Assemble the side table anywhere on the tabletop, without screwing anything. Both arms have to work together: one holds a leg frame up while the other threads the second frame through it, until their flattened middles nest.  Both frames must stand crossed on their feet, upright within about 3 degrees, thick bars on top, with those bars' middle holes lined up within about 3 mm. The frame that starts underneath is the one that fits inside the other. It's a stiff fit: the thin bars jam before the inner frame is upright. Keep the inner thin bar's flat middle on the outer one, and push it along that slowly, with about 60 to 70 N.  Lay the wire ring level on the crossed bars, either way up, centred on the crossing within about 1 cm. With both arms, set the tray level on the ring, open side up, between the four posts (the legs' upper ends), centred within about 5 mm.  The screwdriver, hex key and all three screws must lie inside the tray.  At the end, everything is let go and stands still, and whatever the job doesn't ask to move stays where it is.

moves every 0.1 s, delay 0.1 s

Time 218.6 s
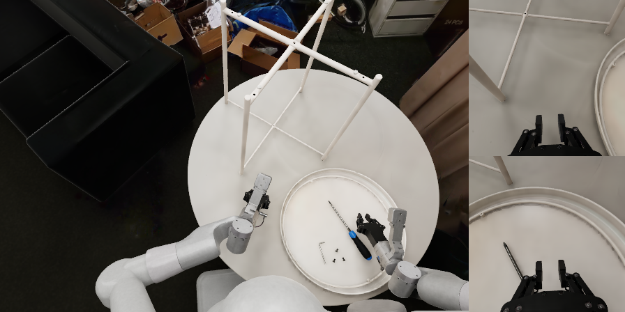C567 R615764298498562579599509495022e641650227 L527758321530566569592498461022e432720249

R518504483496506498500 L524507498500501500500
R522504481497508498500 L530509498502501501500
R527504478496510497500 L537510495502502500500
R518503484497507498500 L524508495
R517503484497506498500 L523508493502502501500
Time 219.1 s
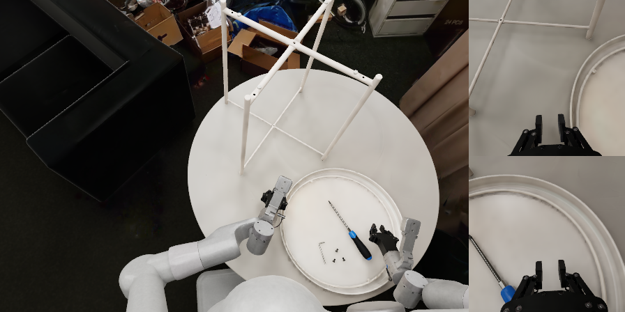C567 R626766289512566574598504481022e640646228 L541762320532564570591500459022e445724251

R522504480496509497500 L529510491504502501500
R524504479496509497500 L532511488503503500500
R517503484498506498500 L523509491
R514503487498505498500 L517508492502501501500
R513503488498506498500 L514507491504501501500
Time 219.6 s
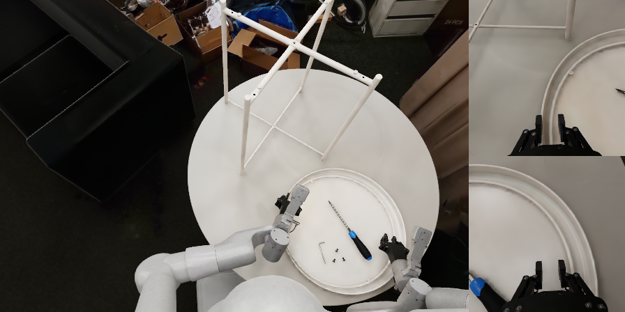C567 R636768281524569568595499468022e640645228 L554766317533561572590503456022e454726252

R512502490498505499500 L513507490503501500500e510507492
R509502491498503499500 L510506492502501500500e508506492
R508501493499502499500 L508505493
R507501494499502499500 L506504495501501500500
R506501496499502499500 L506503496
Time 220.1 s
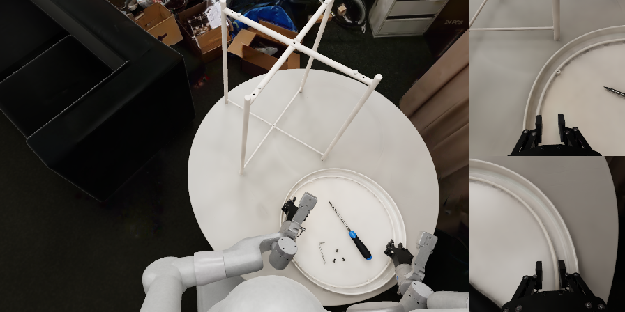C567 R641769276529571564592496461022e640645228 L559768314534557574589506455022e459728249

R505500496 L505503496
R505500496499502499500 L505502496501500500500
R506500496 L505503496
R505500497500502499500 L504503496501501500500
R503500499 L502502498
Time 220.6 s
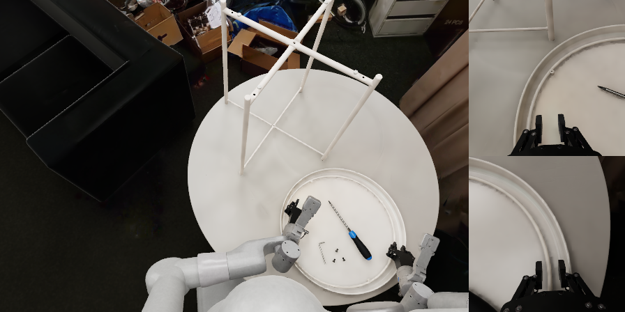C567 R643770274532572562591495459022e640645228 L562769312535556575589507454022e461728249

L500502499
hold
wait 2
R497501499495500495500 L499500499
R494502498491500489500
R490510499491500490500 L499500499
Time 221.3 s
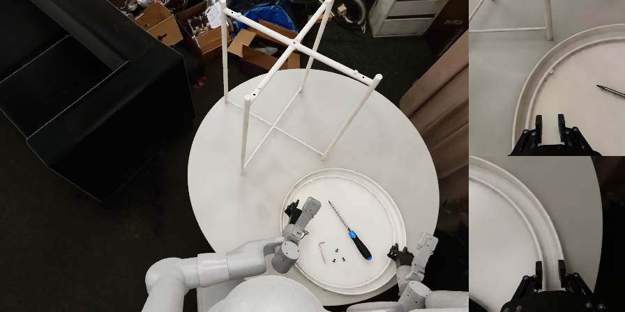C567 R644770273539572558590486458022e640646228 L562769312535556575588507454022e460728249

R490519498492500492500 L498500499
R493518499496500496500 L497499499
R497516500 L497499499
R501512500506499506479 L497500499
R501509500512498512479 L498500499
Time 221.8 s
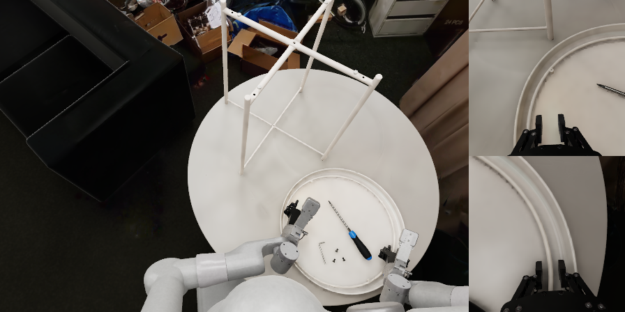C567 R641777273544572553588476459017e642656229 L561769312535556575588507453022e459729249

R503505496507499507489 L498499499e500504494
R503503496501500501495 L497499499e499504494
R502493496499501500495 L497500499
R503483495499500501495 L498499500
R506477496500500502495 L498499500
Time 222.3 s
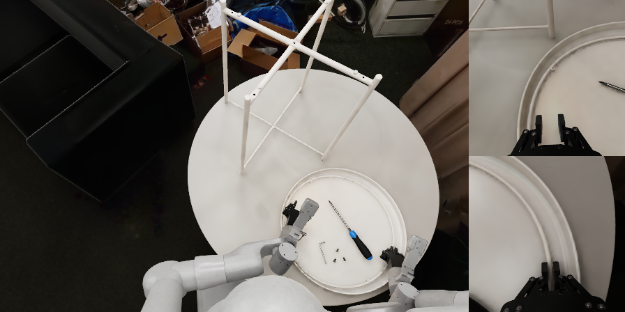C567 R642777272537571560590488458007e642654229 L560769311535556575588507454022e459730247

R510476496501500502495 L498499500
R515482495502500502495 L498507500
R517488495503500503495 L499512500
R515493496502500502495 L499513500
R508495499 L499511500
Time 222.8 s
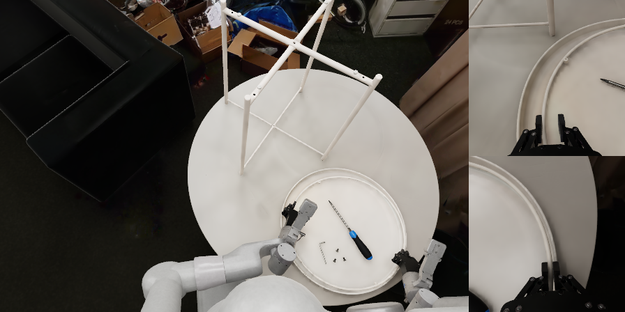C567 R647769269533572561591494458006e639643229 L559772311535556575588507454022e458730247

R503497501 L500510500
R501498502 L500510499
R501498502 L501507499
R501498502 L501505499
R501498502 L501505500
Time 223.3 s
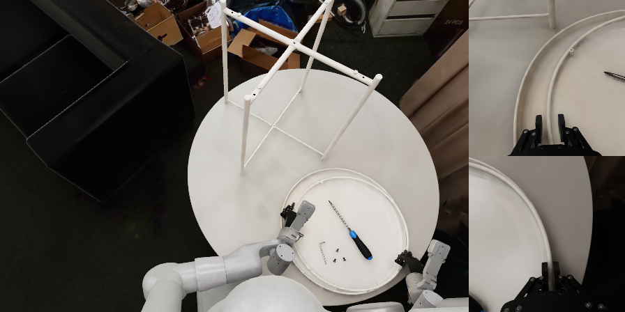C567 R648769269533572561591494458006e639642229 L559776311535556575588507454022e459730246

L500506500
L500504500
L500503500500500500478
L499503500500500500478
L499502500500500500488
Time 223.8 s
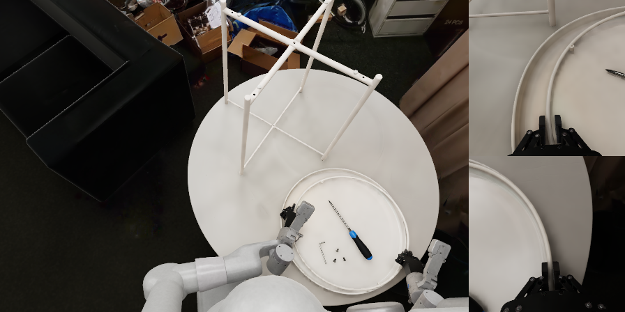C567 R648768269533572561591494458006e639642229 L559778311535556575588507454010e459731246

L500501500500500500494
L500501499500500500494
L500501499500500501494
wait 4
R500500500504500498505
R500500500508499496500
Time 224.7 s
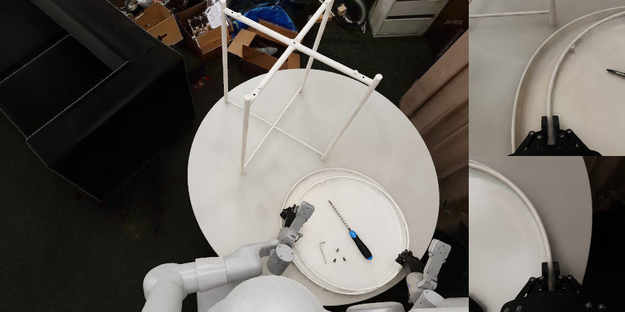C567 R649768270534571562591494458006e639643229 L559778311535555576588507454007e459731246

R499503497509499496500
R498504496508500497500
R498504496508500497500
R498503497508500496500
R498504497504500498500
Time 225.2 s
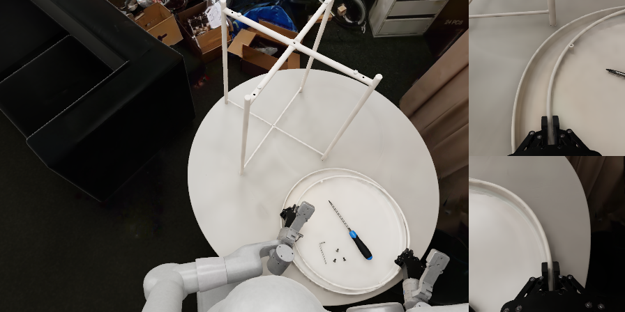C567 R649767270538556574591494458006e642653229 L559778311535555576588508454007e459731246

R498504497
R499502498
R499502498
R499502498
R499501499
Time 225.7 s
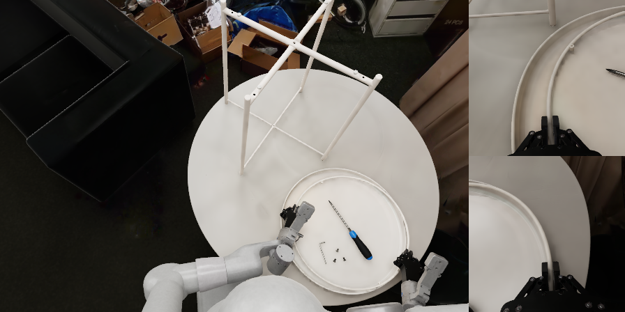C567 R649768269538554575591494458006e643656229 L559778311535556576588508454007e459731246

hold
hold
R499496502500499500490 L498490501500499499494
R499491505 L497479501
R497487517500496500495 L491467505501495499494
R496486528500493500495 L487461508501492499494
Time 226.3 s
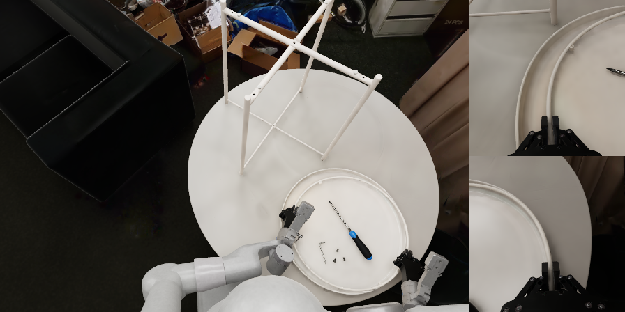C567 R648766271536555575591494460006e642654229 L557775310533557575589508455007e458731245

R491489533501492500495 L482468508501491498494
R487492534501492500495 L479477507502491498494
R487495530501492500495e500495492 L480484505501493499494e495507486
R482496526501493500495e501500492 L476487504501494498494e490508482
R475497526501494500495 L470490503501493498494
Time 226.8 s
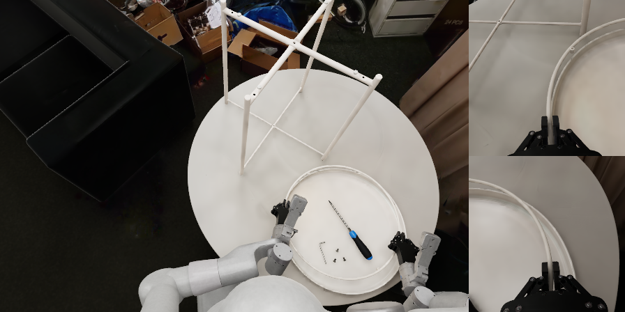C567 R642763285525555580596494473006e641650228 L546765313522557579594508468007e455732242

R474498523501495501495 L470492503501494499494
R471500513501497501495 L469493502501496499494
R466502506 L466495500501497499494e476504479
R465504503 L466496500e477504475
R477503502500499501495 L478497500
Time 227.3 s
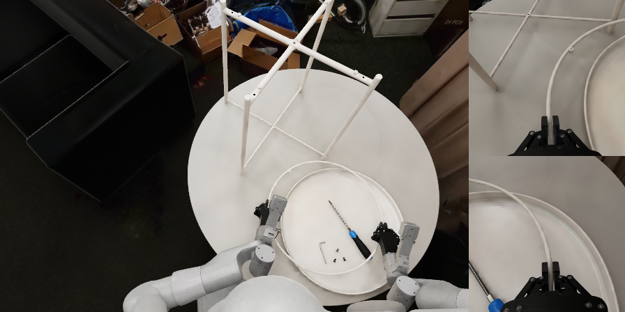C567 R628763292521554581598494479006e642653227 L530764312517557581596508474007e445734235

R481501501 L482495500
R481501499 L482495500
R481502498 L483496500e489501485
R485501498 L486495500e494503483
R487501498 L489496499
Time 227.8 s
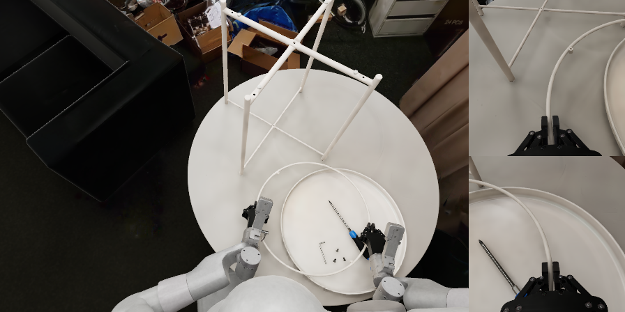C567 R619764292520554582598494480006e643659228 L521765311517557581596508475007e437734228

R490501499 L491495500
R491501499 L493495501
R492501499 L494495502
R493501499 L495494502e500502491
R493501499 L495494502e501503489
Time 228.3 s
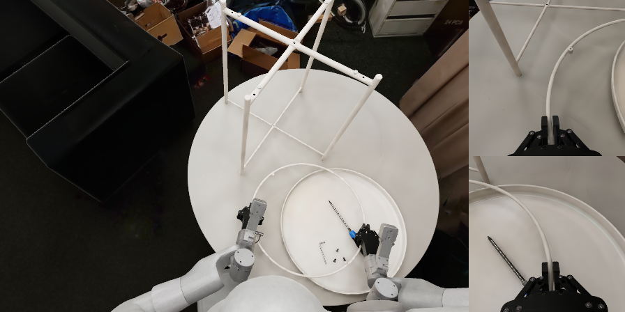C567 R615764291520554582598494480006e643661228 L517765310516557581596508475007e434733224

R493501499 L494495501
R494500499 L496494502
R497500499 L499494503
L500494503
L500494503
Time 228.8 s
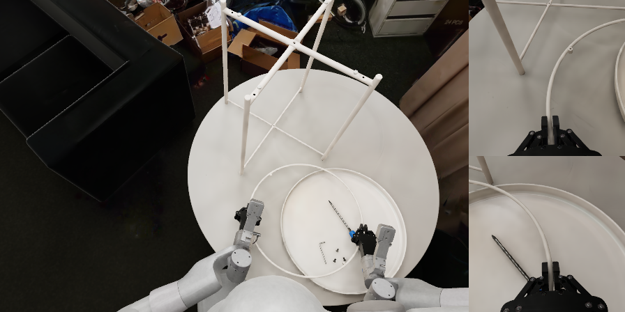C567 R613764291520554582598494480006e643663229 L515766309516557580596508475007e434734221

L500494503
L500494503
L500495503
L500496502
L500497501
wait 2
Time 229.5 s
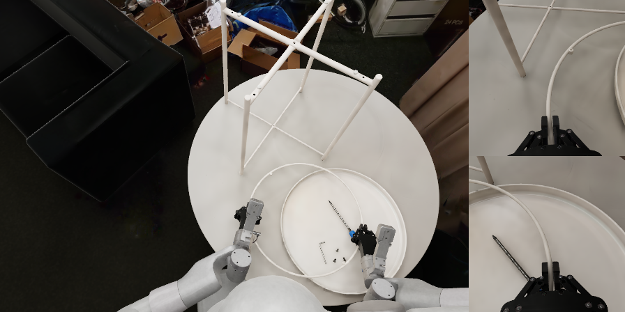C567 R613764291520554582598495480006e643663229 L515764310516556581597508475007e433734221

hold
R485501498500499500495 L486501496500498500494
R471502495 L471502491
R464504494500498501495 L464505488
R478504496 L478504492
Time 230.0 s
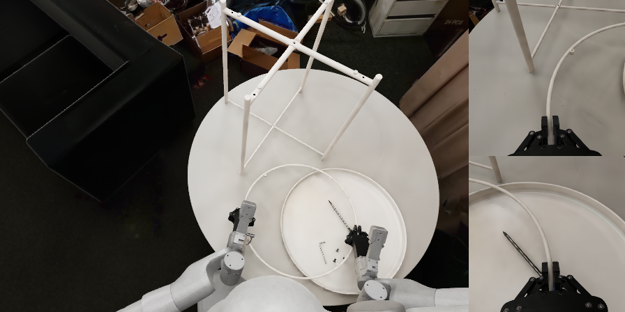C567 R606765290519554582598494481006e643668229 L508764308515556582597507477007e428731218

R479503497499498501495 L479504491500498501494
R473502498500498500495 L472505487500497500494
R467502498500497501495 L465506485499497500494
R479502499 L478505490
R480501501500497501495 L479504489499497500494e489491484
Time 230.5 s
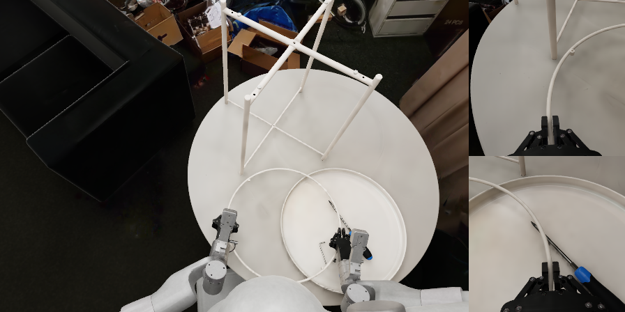C567 R593766288515554583599494486006e643678230 L495765303512555582598507481007e417725211

R474500502500496500495 L473504484499495500494e485487479
R469501503500495500495 L467505481499495500494
R480500503501497500495 L479504488499497500494
R480499505501496500495 L480504487499496501494
R474499507501494500495e496516495 L474504482499494500494
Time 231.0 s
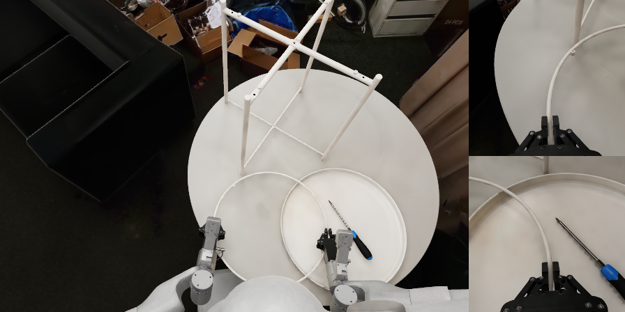C567 R582767288510555583599493492006e641686231 L483766297507555583599506488007e410718203

R469499509501493501495e495520494 L469505479499493500494
R481502503499496501495 L481505486499497500494
R480501505500496500495 L481504486499496500494
R472499509500493500495 L474503482500493500494
R467499512501492500495 L469504479500492500494
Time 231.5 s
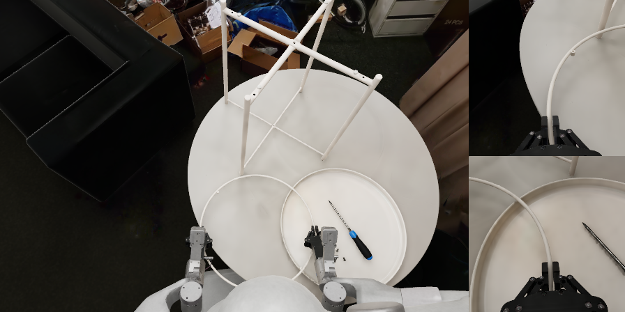C567 R569767290502555584600492503006e639694229 L470767289498555583600505499007e404711197

R479499509501495501495e495513496 L482504486499496500494
R478498510501495501495e494514495 L482503486499495500494e496489488
R471500511500492500495 L476503482499493500494e495486485
R464500513500491500495 L470504478499491500494
R478499510500495500495 L482503486499495500494
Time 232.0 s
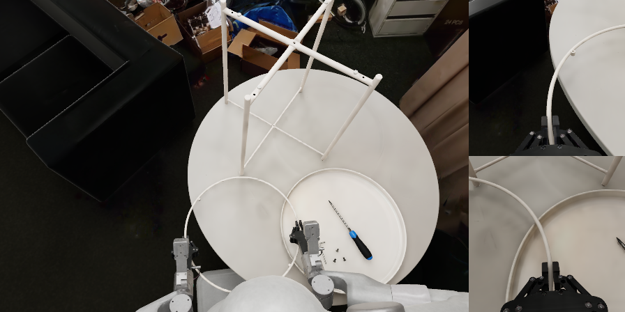C567 R555767295491554583598491516006e635701229 L457768281488555582599505512007e401703192

R478499511500495501495 L484503489499496500494
R471499515501492500495e489518500 L479503486500493499494
R465498518501491501495e485522501 L474503484500492500494
R478500509500496501495 L485503489499496500494
R478500510500496501495 L485503492499496500494e500494492
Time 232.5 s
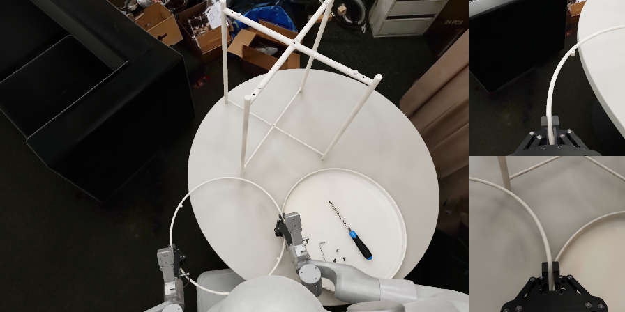C567 R542767301482554582596490527006e630709231 L447769274479555581597504523007e398697190

R470499515500493501495 L480502491500494500494e500493490
R465499518500492501495 L476503488500492500494
R477498512500495501495 L485503492500496501494
R478498513500496501495 L486502495500496501494
R471500516500494501495 L481502495500495500494
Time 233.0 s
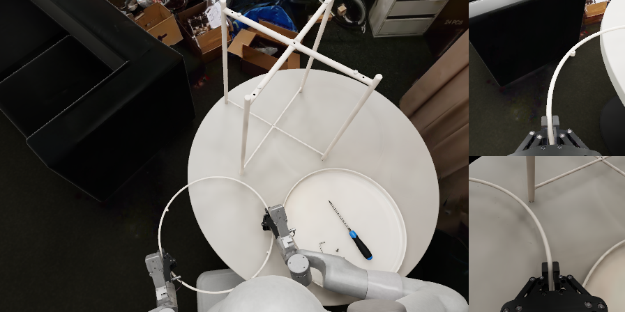C567 R530767307474555580593490537006e624716236 L438770270471555578594503533007e397693187

R465499519500493501495 L477502496500494500494
R478498513500496501495 L486501498500497501494e500496495
R478498513501496501495 L486501500500497501494e501497494
R471501517500495501495 L481503499499495501494
R466500520500494501495 L477502501500495501494
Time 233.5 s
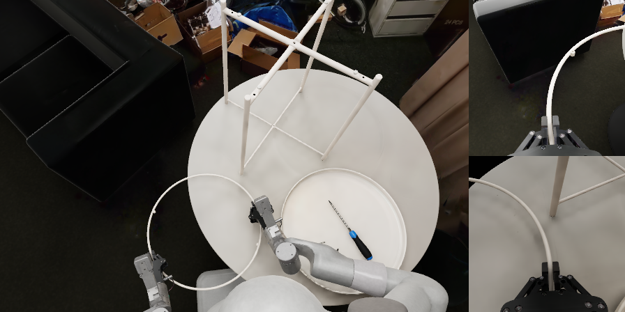C567 R517767314467554577589490545006e616721242 L429770269464555575591503542007e396690187

R478498513500496501495 L486501501
R479499514500497501495e484508508 L486501503500498501494
R473501518499496501495e478509512 L481502505500497501494
R468499522500496501495 L477500509501496501494e499496499
R480498515 L486499507e501499496
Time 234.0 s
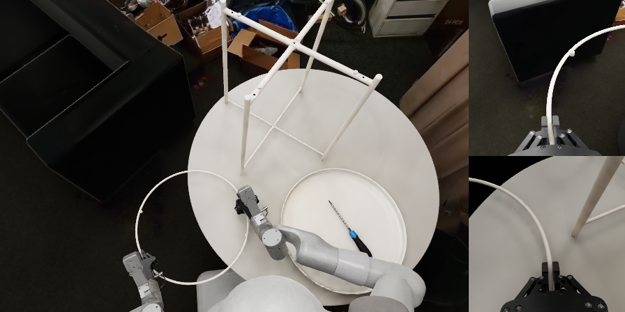C567 R504768322461555574585491552006e607725248 L419771270458554573588503548007e395687188

R480499515500498501495 L486499507500498501494
R474501519499497501495 L481501510500498501494
R469499524500497501495 L476499515501498502494
R480498516 L485499510
R482498517500498501495 L485498513501499502494
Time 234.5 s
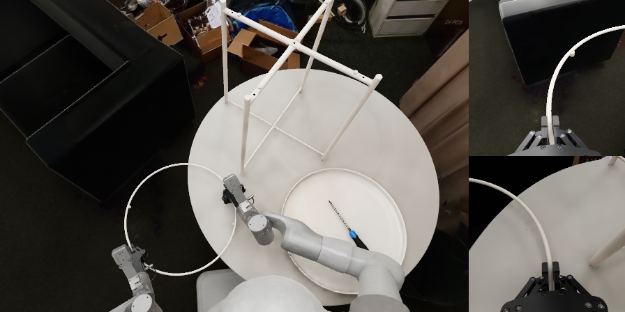C567 R493769330458554572583491555006e596727255 L411771275454553571585504552007e394686189

R477500522 L480499519
R473497527 L475497524501499502494
R482497518 L484496516e501503499
R485497518 L485496519e501504499
R483498523 L482498525501501501494
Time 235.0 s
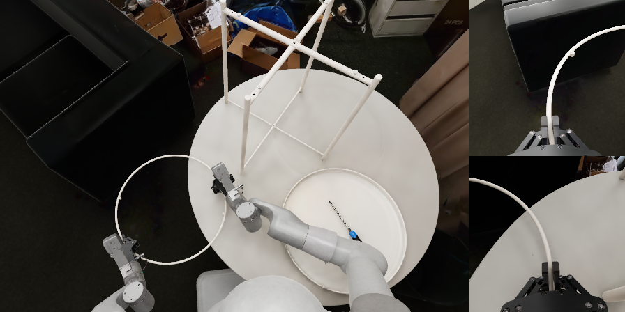C567 R484769340456554572582491556006e586726261 L402770283452552571584505554007e394686190

R479495528 L477495531502501502494
R486496518 L485496520
R490495516500502501495 L487495521502501502494
R491495519499503501495 L486496529502503501494
R490492523500504501495 L483493535502503501494
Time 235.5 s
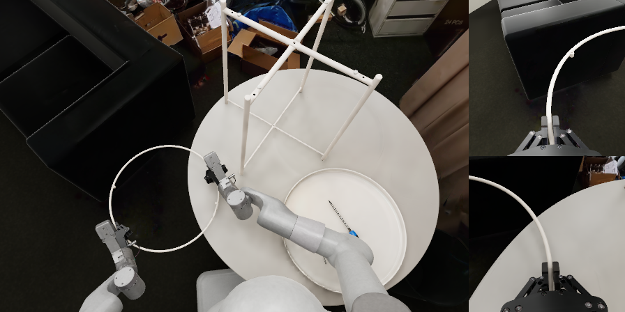C567 R477768350458555572583491555006e577724266 L395769294453550573585505552007e395689191

R493494514 L488494521
R495493513500503501495 L490493522502503501494
R497493516499504501495 L490493530502505501494
R497490518500505501495 L489491533502504501494
R498488516500505501495 L490489533502504501494
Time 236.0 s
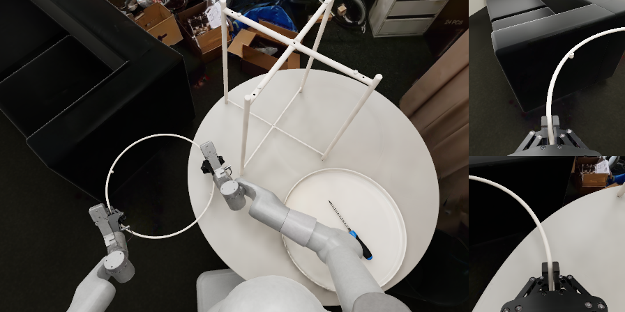C567 R475765358462554575586492550006e570722269 L389767308457548577589505546007e395693194

R500486516500506501495 L491487534502505501494
R500486515500505500495e491489510 L492486533502505501494
R500483513500505500495e492488511 L493484532502505501494
R501479514501506500495 L494482532502506501494
R501479513500506501495 L494480533502506501494
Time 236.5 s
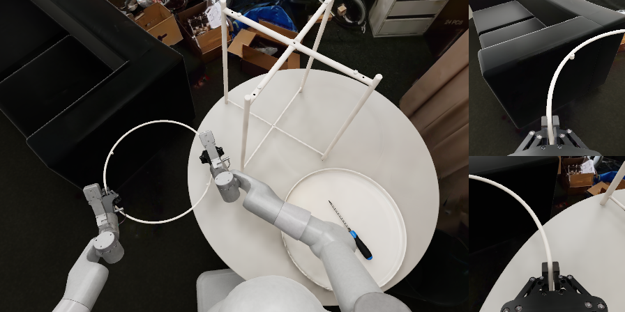C567 R476759365470554579591491540006e565718273 L385761324465545582593505537007e396697199

R500487508500503501495 L496487520501503500494
R500477508500504501495 L495479523502504500494
R502466511500507500495 L495468533502507500494
R499451512501507501495e491479516 L493453535502506501494
R497447510500505501495e492476517 L492448529502505501494
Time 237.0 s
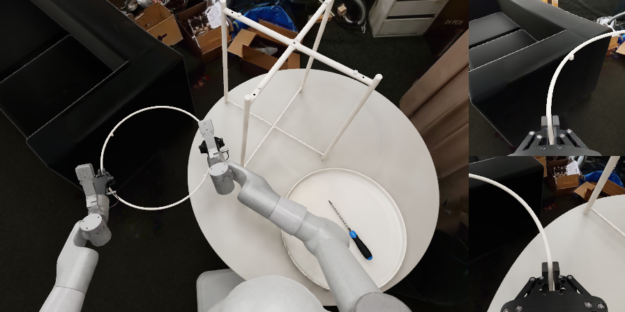C567 R478748370479555581595491531006e560714275 L383749339473544586596505527007e396698205

R494440510502502501495 L492444521502503500494
R492440507501502501495 L491442515502502500494
R492441505 L492441510
R492440504e492471515 L493440507
R493440503e495468516 L494440504
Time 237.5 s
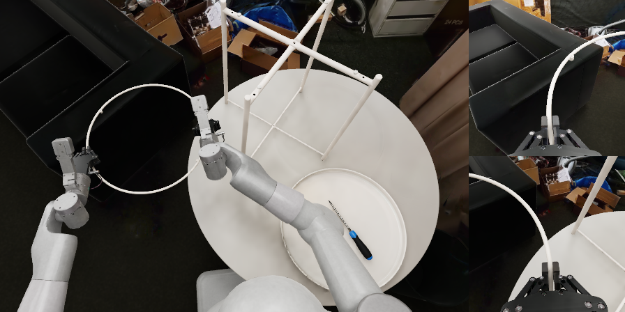C567 R476721373483555582596491526006e555703282 L380722347477543588597505523007e393691210

R494437504502499502495 L495439502
R495438504 L497439500501499501494
R496440503 L498440499
R498440503501499501495e498458512 L500440499501499501494
R500440503e503454512 L502440498
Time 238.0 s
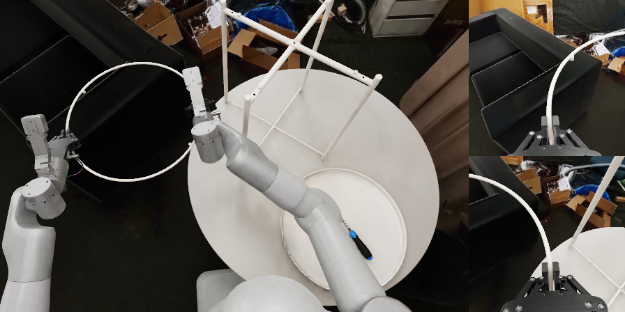C567 R474693374482555581596492527006e551688287 L378694347476543587597506524007e392685213

R506436506502499500495 L508439500501499500494
R508437505 L510439500
R511439505501499501495 L512440502
R513441505e508452502 L514441503502499499494
R519443507e513450501 L520444506e507479534
